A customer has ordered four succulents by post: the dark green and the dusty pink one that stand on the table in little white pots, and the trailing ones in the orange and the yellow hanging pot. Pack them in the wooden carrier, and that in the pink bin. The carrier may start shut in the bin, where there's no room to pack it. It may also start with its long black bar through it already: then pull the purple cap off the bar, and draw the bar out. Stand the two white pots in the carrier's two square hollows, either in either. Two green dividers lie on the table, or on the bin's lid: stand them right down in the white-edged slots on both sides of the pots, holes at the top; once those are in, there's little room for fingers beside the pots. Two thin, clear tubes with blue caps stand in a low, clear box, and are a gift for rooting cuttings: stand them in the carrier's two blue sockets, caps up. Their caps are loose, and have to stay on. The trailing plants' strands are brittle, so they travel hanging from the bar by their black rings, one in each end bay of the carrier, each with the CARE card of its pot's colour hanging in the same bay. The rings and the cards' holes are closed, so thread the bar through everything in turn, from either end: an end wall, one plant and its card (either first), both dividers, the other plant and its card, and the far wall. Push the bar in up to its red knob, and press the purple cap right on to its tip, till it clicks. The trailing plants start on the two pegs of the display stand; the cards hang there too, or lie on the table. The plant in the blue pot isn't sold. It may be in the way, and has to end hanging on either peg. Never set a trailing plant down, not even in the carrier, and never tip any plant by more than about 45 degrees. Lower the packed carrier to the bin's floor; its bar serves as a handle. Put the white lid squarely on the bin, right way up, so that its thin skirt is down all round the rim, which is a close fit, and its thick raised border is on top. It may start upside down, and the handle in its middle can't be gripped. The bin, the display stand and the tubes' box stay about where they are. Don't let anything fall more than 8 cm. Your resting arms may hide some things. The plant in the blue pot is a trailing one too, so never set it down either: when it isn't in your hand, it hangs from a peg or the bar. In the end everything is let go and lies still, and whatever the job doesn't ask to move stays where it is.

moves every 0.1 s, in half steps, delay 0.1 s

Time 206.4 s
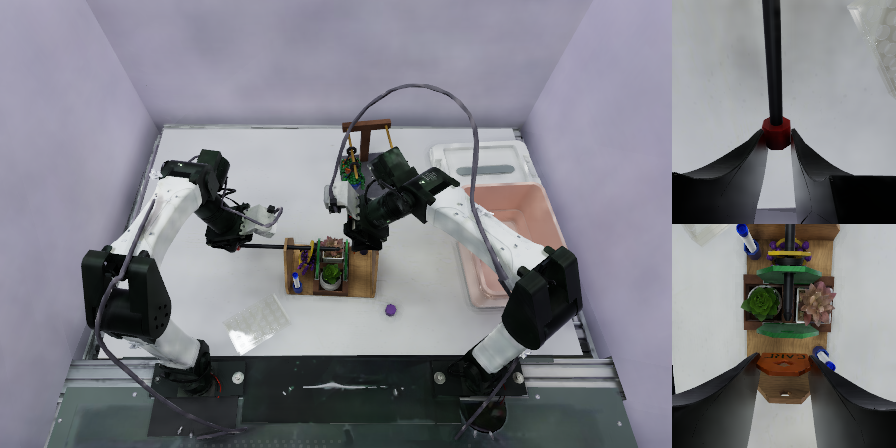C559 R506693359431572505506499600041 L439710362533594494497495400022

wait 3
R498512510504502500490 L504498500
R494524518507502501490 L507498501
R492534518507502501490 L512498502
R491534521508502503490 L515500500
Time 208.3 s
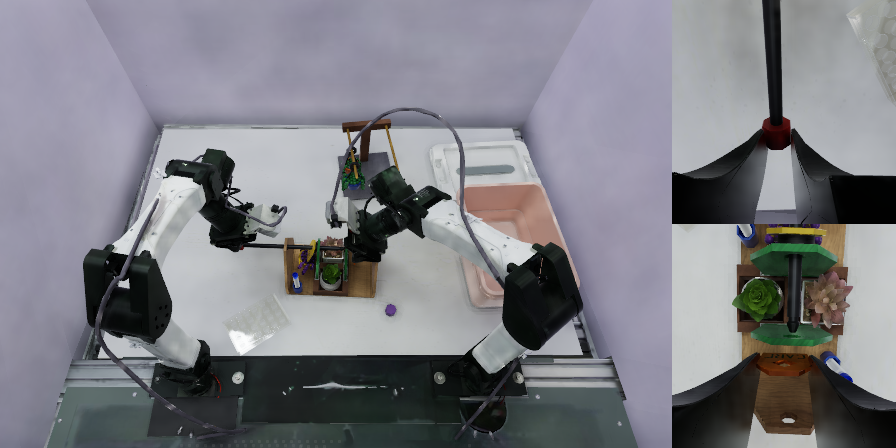C559 R506706359431572505506499600041 L441709362533594494497495400022

R494510511
R494512511
R494512511
R495512509
R497512508
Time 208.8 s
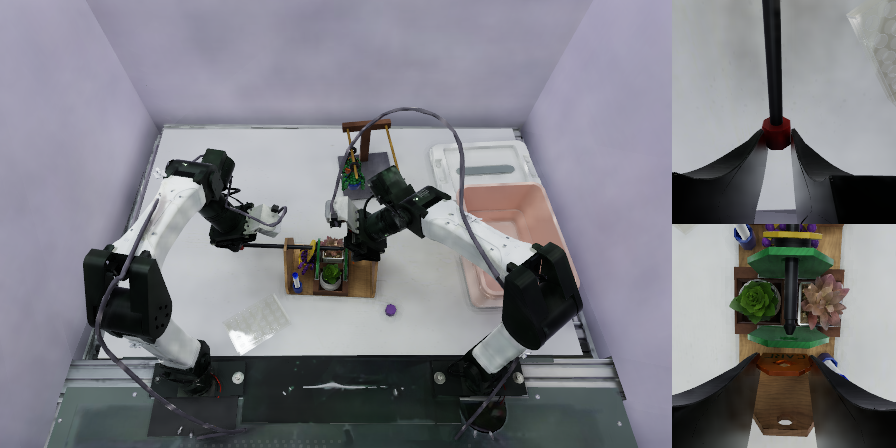C559 R505706360430571506506498600041 L441709362533594494497495400022

R500508504
R501504502
hold
hold
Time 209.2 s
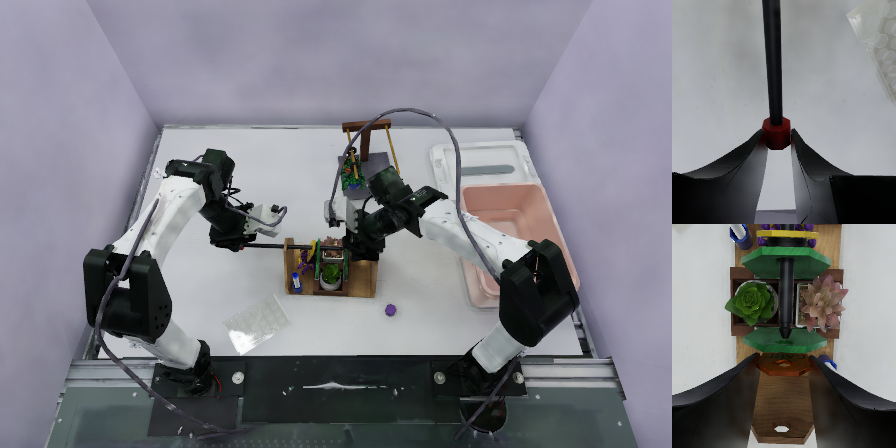C559 R505707360431572506506499600041 L441709362533594494497495400022

hold
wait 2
L504500500
L511500500498498501490
L513500499
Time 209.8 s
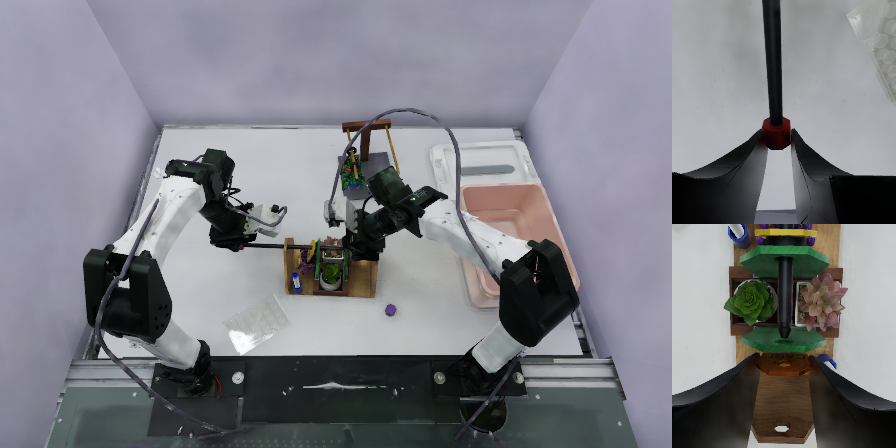C559 R505707360431572506507498600041 L441709362533594494496495400022

L516502498
L516502498
L514500498
L514500498
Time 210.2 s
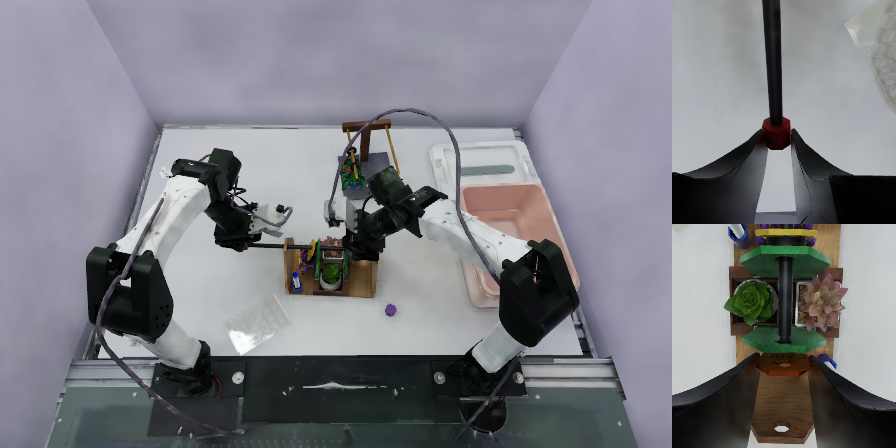C559 R505707360431572506507498600041 L444709362533594494496495400022

L514500498
L513500499
L514500498
L514502498
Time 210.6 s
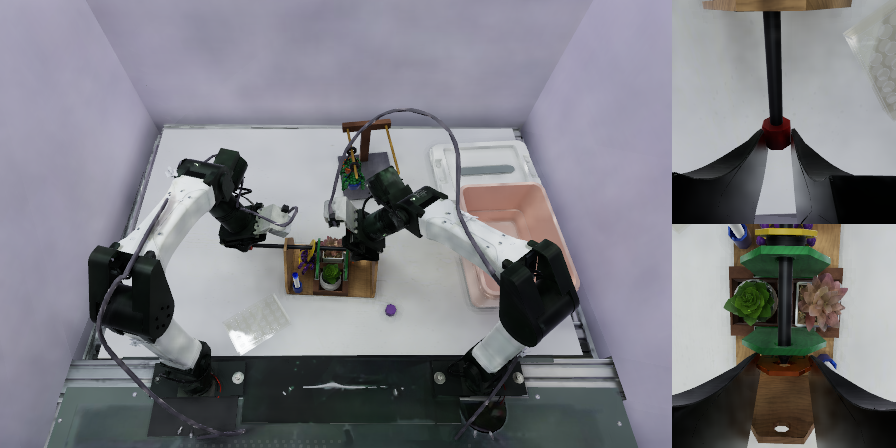C559 R505707360431572506507498600041 L446709361533594494497495400022

L513500499
L515500500500500500490
L515500500
L515500500503502501490
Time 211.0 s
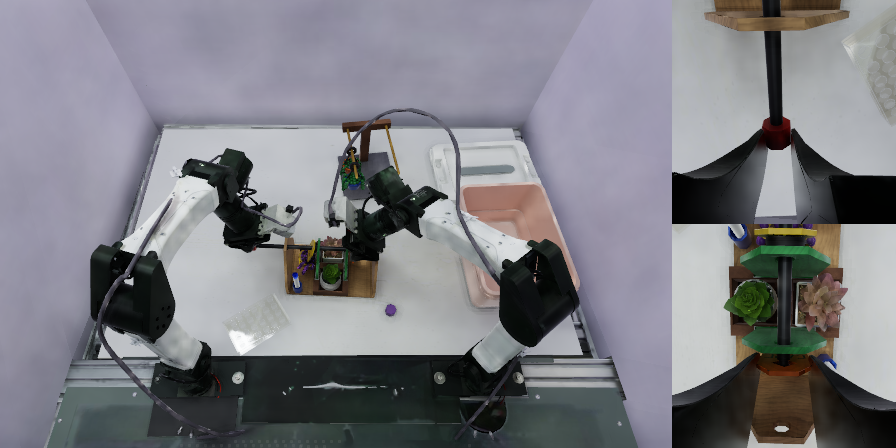C559 R505707360431572506507498600041 L448709361533594494496494400022

L509502501
hold
hold
hold
